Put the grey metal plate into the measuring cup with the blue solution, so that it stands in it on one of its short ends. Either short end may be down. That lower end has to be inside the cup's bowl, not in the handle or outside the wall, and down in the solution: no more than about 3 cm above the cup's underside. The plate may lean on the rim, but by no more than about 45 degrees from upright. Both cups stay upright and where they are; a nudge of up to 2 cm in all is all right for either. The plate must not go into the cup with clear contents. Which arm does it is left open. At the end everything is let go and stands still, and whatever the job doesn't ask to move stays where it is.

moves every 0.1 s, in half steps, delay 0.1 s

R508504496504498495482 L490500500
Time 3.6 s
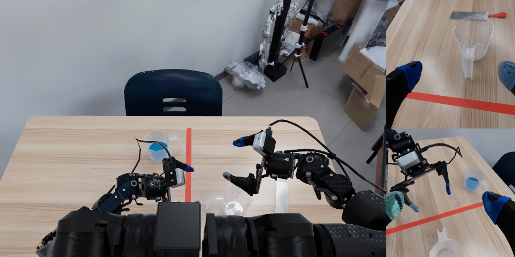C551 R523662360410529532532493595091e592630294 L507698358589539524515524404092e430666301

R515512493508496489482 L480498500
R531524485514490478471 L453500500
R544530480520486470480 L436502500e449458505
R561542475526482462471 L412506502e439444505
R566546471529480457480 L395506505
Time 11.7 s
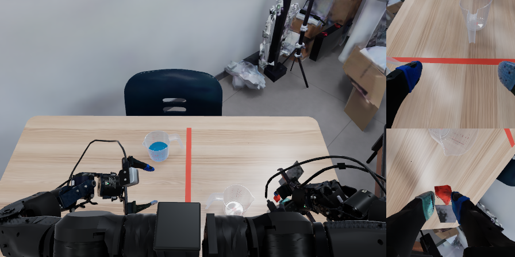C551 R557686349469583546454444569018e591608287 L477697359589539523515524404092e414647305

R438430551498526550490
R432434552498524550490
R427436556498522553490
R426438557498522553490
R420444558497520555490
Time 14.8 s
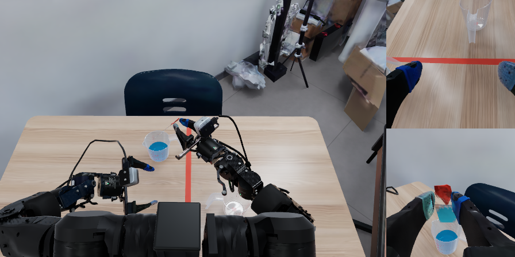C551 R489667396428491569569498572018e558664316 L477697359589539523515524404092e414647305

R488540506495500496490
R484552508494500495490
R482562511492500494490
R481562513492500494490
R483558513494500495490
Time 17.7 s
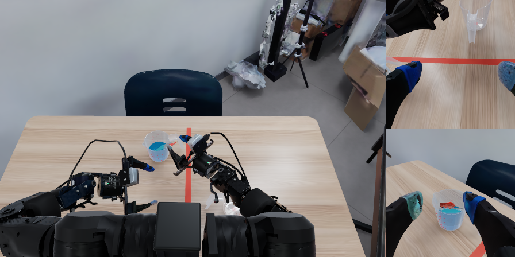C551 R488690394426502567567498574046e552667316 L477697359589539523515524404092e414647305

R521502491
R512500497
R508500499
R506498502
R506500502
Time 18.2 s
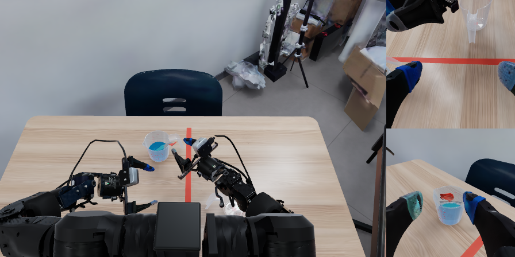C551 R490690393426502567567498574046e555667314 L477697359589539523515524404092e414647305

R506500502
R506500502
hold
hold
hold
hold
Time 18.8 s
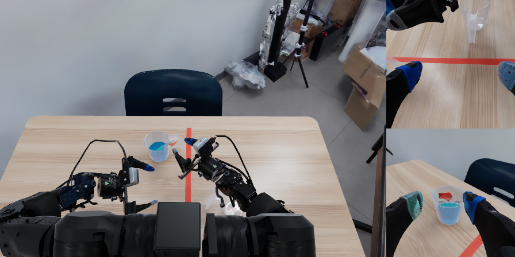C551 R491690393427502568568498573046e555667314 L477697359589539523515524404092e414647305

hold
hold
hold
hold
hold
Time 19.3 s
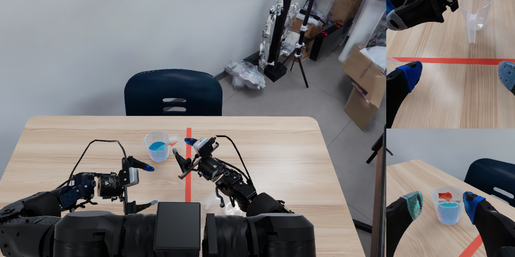C551 R491690393427502568568498573046e555667314 L477697359589539523515524404092e414647305

hold
hold
hold
hold
hold
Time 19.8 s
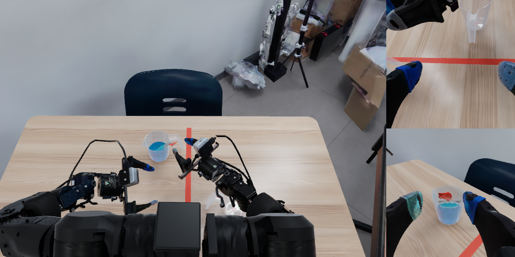C551 R491690393427502568568498573046e555667314 L477697359589539523515524404092e414647305

done
